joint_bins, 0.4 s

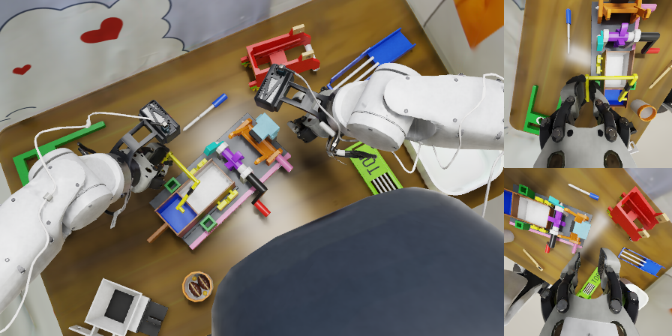R joints -18 -26 15 -125 -18 21 63, 396 -164 209, 40 28 -87, 63 -78 4, 33. L joints -1 -45 16 -98 14 -15 -36, 434 93 153, 17 -49 -86, -94 -35 1, 6. Camera 179 25 1030, 20 -9 -98, -42 -91 0

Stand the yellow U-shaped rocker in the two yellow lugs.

132 133 132 156 132 57 114 60 145 126 124 122 143 139 169 0
